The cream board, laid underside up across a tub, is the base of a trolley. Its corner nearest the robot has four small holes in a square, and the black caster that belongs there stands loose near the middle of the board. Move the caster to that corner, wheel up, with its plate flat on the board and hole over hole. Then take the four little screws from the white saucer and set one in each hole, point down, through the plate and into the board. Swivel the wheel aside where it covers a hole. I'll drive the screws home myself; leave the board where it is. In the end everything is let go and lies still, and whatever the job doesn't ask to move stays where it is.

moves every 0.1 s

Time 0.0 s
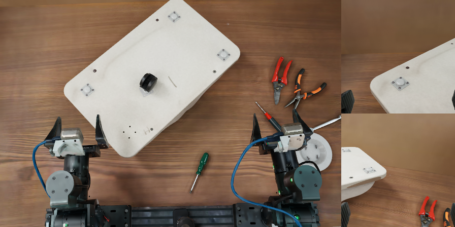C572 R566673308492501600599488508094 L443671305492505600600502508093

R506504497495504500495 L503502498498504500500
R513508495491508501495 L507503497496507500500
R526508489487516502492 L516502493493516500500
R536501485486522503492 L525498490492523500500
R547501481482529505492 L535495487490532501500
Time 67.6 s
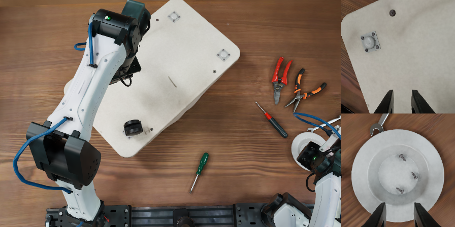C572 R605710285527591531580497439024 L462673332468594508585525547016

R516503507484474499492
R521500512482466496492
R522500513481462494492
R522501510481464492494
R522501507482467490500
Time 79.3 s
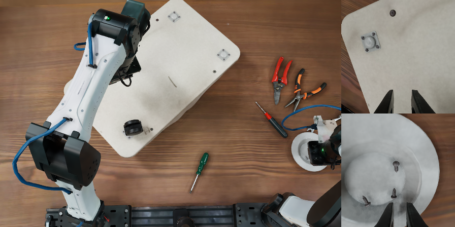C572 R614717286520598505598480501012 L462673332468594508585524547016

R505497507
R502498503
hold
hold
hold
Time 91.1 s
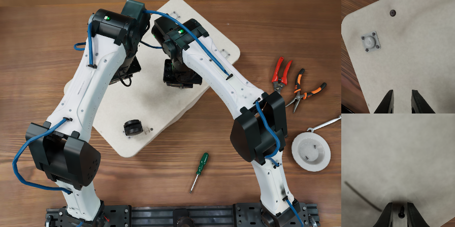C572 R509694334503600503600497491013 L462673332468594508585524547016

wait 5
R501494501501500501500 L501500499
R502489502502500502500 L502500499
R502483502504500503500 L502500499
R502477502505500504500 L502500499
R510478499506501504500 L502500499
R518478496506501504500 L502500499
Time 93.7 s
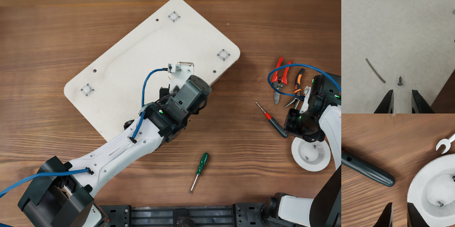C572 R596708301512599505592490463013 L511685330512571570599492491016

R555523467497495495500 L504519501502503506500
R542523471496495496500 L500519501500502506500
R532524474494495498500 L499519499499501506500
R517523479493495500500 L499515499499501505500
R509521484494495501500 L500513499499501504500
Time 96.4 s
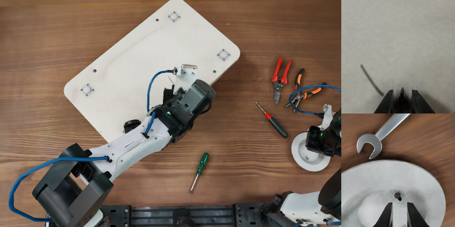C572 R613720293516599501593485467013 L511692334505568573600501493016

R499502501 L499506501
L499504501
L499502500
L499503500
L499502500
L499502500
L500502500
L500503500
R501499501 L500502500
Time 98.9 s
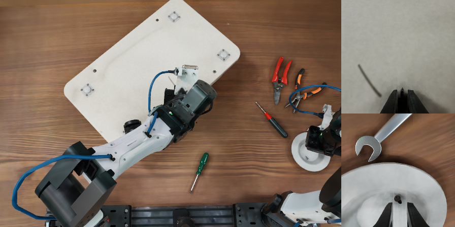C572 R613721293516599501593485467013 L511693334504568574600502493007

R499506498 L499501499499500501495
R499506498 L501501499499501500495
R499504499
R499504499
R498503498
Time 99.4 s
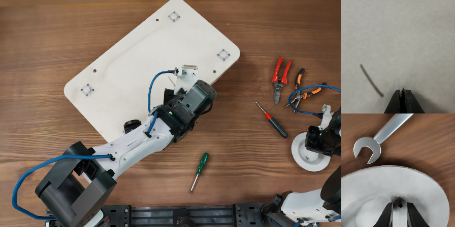C572 R613722293516599500593485467013 L511693334503567574600503494004

R498503498 L501501499499501500506
R498503498
R498503498
R498503498
R498502497
R498502498
R498502498
R498502498
R498502498
R498502498
R498502498
R498502498
R498501498
R498501498
R498501498499500501495 L501495500501500498500
R498501498499500501495 L502490500501500497500
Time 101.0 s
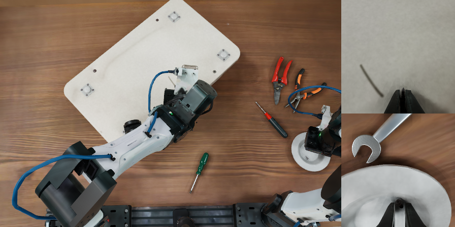C572 R613722293515599499593485467008 L511693334503568574600503493004

R500500500499500500495 L501484499502500496500
R500499500500500500495 L501476500504500495500
L497470498502496494500
L494464497500492494500
L488454496497482492500
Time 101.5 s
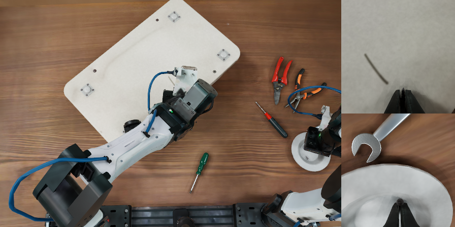C572 R613723293515599499593485467002 L508692330499575567600506494004

L483444497496473490500
R500499501500500500506 L481431499496464485500
L480428500496458483500
L477437499496455480500
L474449497496454479500
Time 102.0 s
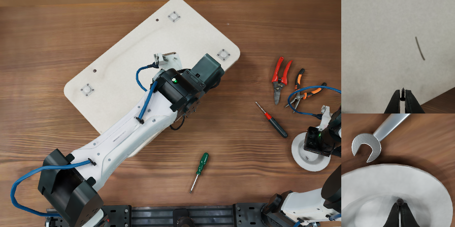C572 R613723293515599499593485467002 L498673323481588543594504534004

L468463490495454478500
L465472486496455477500
L461480482496456476500
L459479477498457475500
L455480473500458475500
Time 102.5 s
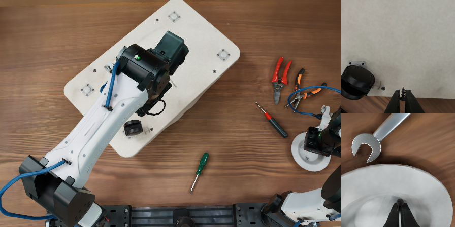C572 R613723293515599499593485467002 L482669315486598517562495579004

L455485470501459475500
L459498472501460475500
L464507474502462475500
L470517479505464476500
L474523481506466477500
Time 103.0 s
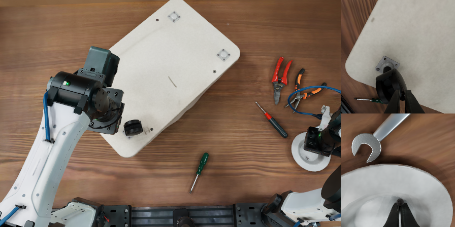C572 R613723293515599499593485467002 L465674304510599512512486598004

L479523483507470480500
L482520485507473482500
L489515490506479485500
L494512494504484487500
L500510499502489489500
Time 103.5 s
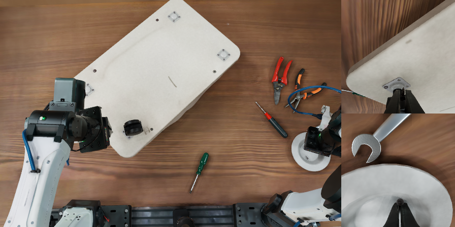C572 R613722293515599499593485467002 L460684299527594519480486597004

L503508501501492490500
L506506504500494491500
L507507505499496491500
L508507505498497492500
L508505504499498494500
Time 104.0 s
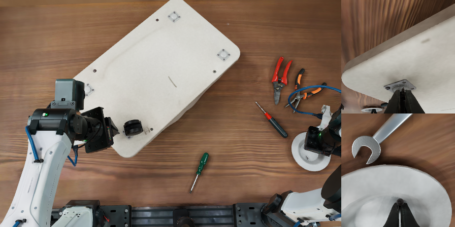C572 R613722293515599499593485467002 L464689299539591514476495597004

L504502504501498497500
L500500503503498499500
L498499503503498501500
L497499503503498502500
L496499503504497502500
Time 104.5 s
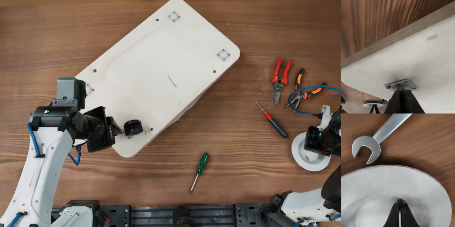C572 R613722293515599499593485467002 L465689299542590513476498597004

L496498503504497502500
L496498501503498502500
L496497502503498502500
L496498502502499502500
L497500501
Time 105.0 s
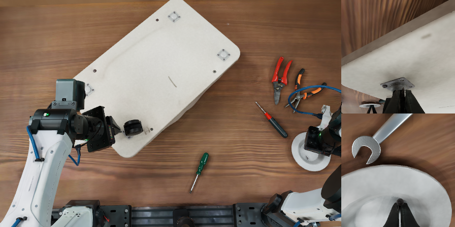C572 R613722293515599499593485467002 L465689300541590516474495596004

L498500500
hold
hold
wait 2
L502501500500500499500
L503502501499500497500
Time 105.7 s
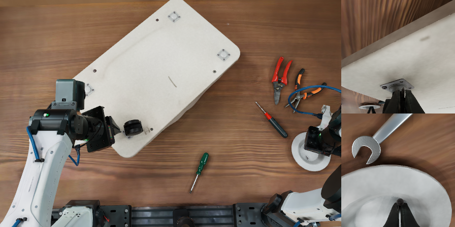C572 R613722293515599499593485467002 L464689300541590516474494596004

L505502501498501496500
L508502501497501494500
L508503501497502494500
L508503501497501495500
L506503502497501496500
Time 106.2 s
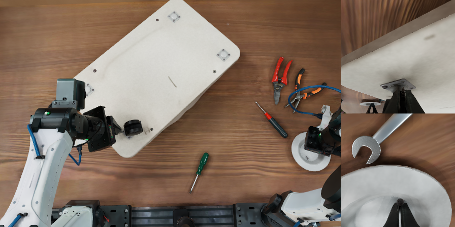C572 R613722293515599499593485467002 L465689300543589515474497596004

L506504502497501496500
L506503502497501496500
L505502501498501497500
L504501501499501497500
L504501501
L504501501
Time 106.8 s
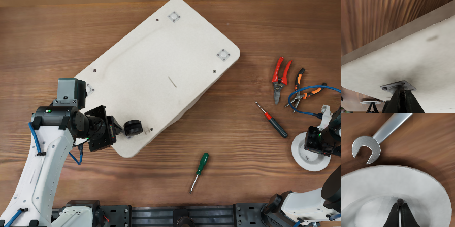C572 R613722293515599499593485467002 L466690300545588513474499597004

L504501501
L503501501
L502500501
hold
hold
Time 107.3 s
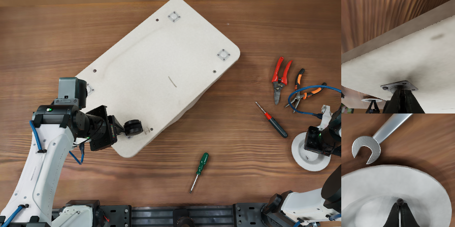C572 R613722293515599499593485467002 L467691300547588512474501597004

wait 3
L500500501
hold
L500501500499500500500
L500503500
L500503500498500500500
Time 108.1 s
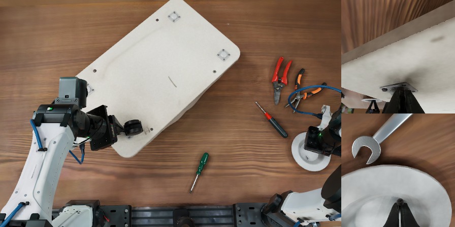C572 R613722293515599499593485467002 L467691300547588511474501597004

L500503500
L500503500498500500500
L500503500
L500503500
L500502500
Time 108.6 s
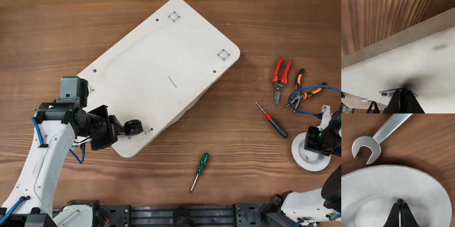C572 R613722293515599499593485467002 L467692300547588510474503597004

hold
hold
hold
hold
hold
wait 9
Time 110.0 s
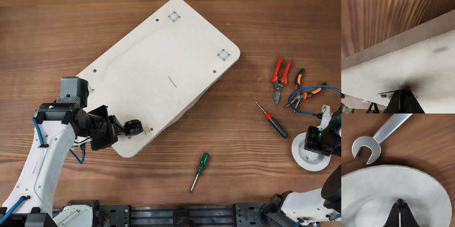C572 R613722293515599499593485467002 L467693300547588510474503597004

L500500500499500500514
L500500500499500500512
L500499500499500500506
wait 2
L500498502
L500498502
L500498502
L500498502
L500498502
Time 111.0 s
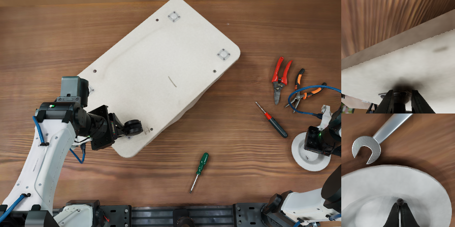C572 R613722293515599499593485467002 L467693300547588509474504597016

L500498501
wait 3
R502496501501500499500 L497497500502500501500
R503492503503500498500 L494494499503500502500
R505486505505500497500 L490491499505500503500
R507481508507500495500 L488488500508499504500
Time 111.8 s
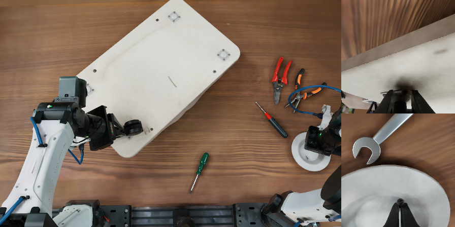C572 R613721293516599501593485467002 L466692300546588510474503597016

R503478510508497495500 L485482500511500507500
R497479511507493495500 L483478498512500509500
R484481513505484497500 L489473499509503514500
R473484513502477499500 L496469501504507518500
R461485514500467501500 L507469504501510523500
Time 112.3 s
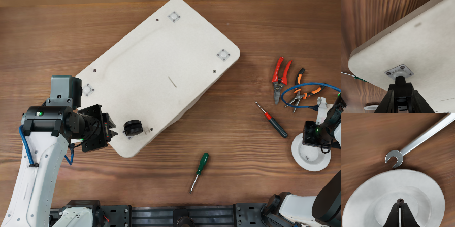C572 R608714299519598509597483481002 L464681299535592515480492598016

R454485516499461502500 L513472505499511527500
R450483519500456502500 L517484506499508528500
R449482521501455502500 L518492507500506528500
R450480524501454502500 L514500507501503524500
R449480523501454501500 L510503508501501520500
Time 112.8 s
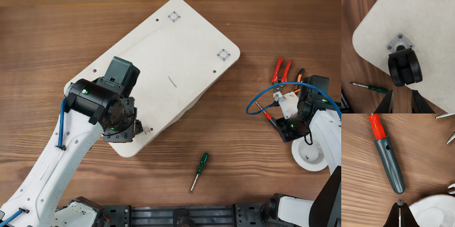C572 R587709305510599513592486537002 L475674299508599507501493600016

R449480523501454501500 L502507507500499515500
R449482521500454501500 L499509506499498511500
R449483521499454501500 L496507504499498507500
R448486520497454501500 L497503503500499504500
R448487519497453501500 L498501502501499503500
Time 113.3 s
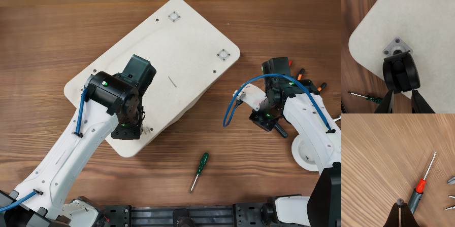C572 R565702314501599514555487583002 L476677301499600505501495600016

R448487519498453501500 L498500501501499503500
R448486519498453500500 L498501501
R448486518498453500500
R448487519498452499500
R448487518498452499500
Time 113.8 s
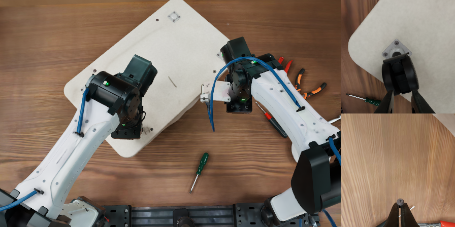C572 R543695323496599510498490599002 L475677301497600505500495600016

R448487518498451499500
R448487518499451499500
R451489518499453500500
R453490516499455499500
R460492514499461499500
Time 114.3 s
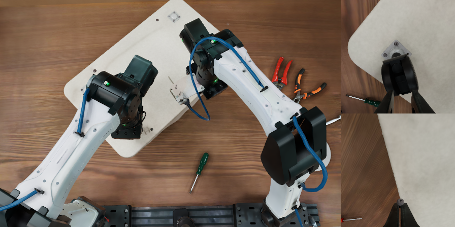C572 R522689331495600505444493582002 L475677301496600506500494600016

R465494512499465499500
R474496509499471499500
R480499507499476500500
R488507503497483499500
R493514501496488498500
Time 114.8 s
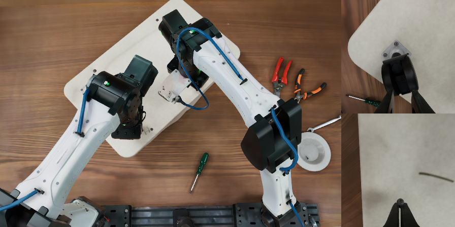C572 R513688334495600504422494562002 L475677301496600506500494600016

R496517499495493498500
R498516498495495498500
R499512498496496499500
R499509498497497499500
R499507498497497500500
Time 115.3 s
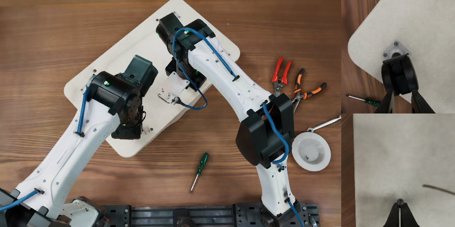C572 R512692334498600500420498560002 L475677301496600506500494600016

R499506498497497500500
R499505498498497500500
R499504498498498500500
R499504498498498500500
R499504498498498500500
R499503498
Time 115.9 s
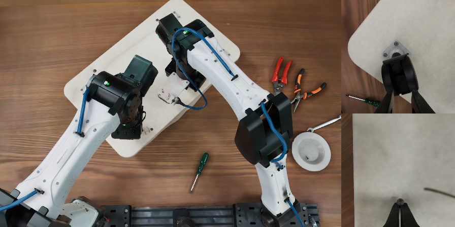C572 R512693334498600499419499559002 L475677301496600506500494600016

R499502498
hold
hold
hold
hold
hold
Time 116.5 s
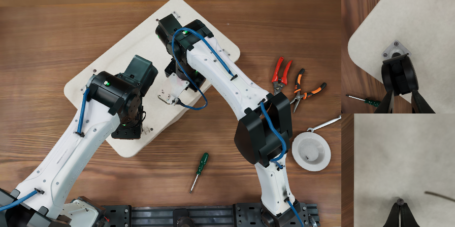C572 R512693334498600498419499558002 L475677301496600506500494600016

R500500500500500500514 L501504499499500500500
R500500500500500500511 L502507499498500500500
R500500500500500500505 L501509499497500501500
L501510498496500501500
L500509498497500501500
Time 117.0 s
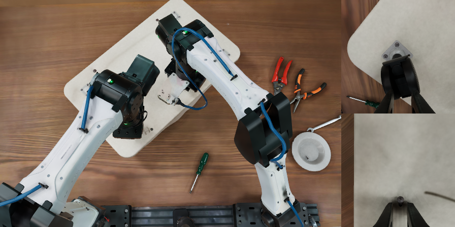C572 R512693334498600498419499558013 L475679301495600503501497600016

L500508498497500501500
L500507498
L500508498497500501500
L500506498
L500506498
